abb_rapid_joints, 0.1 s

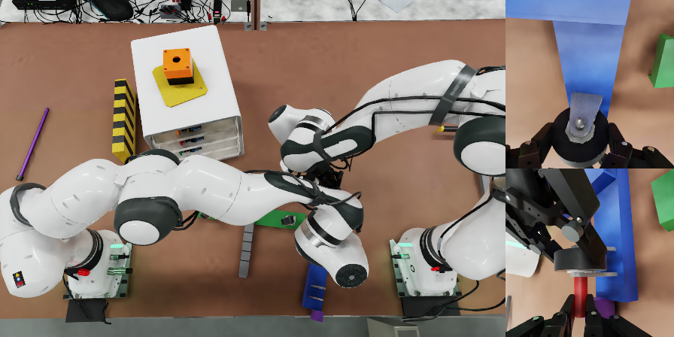R joints 31 25 24 -124 -6 100 -97, 187 -252 70, -46 -58 -68, 18 68 -71, 15. L joints -69 60 -35 -74 78 112 66, 129 -244 67, 61 -14 -78, 24 97 1, 64. Camera -98 20 1039, 36 0 -93, -1 -100 -1
T_ROB_R: MoveAbsJ [30.7,25.4,24.3,-124.0,-6.4,100.0,-96.9], vmax, fine, tool0;
T_ROB_R: g_MoveTo 15.3;
T_ROB_L: MoveAbsJ [-68.7,59.7,-35.3,-73.6,78.1,111.7,66.0], vmax, fine, tool0;
T_ROB_L: g_MoveTo 63.9;

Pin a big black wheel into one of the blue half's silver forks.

T_ROB_R: MoveAbsJ [30.7,25.4,24.3,-124.1,-6.4,100.0,-96.9], vmax, fine, tool0;
T_ROB_R: g_MoveTo 4.0;
T_ROB_L: MoveAbsJ [-68.8,59.8,-35.3,-73.5,78.1,111.7,66.2], vmax, fine, tool0;
T_ROB_L: g_MoveTo 30.4;
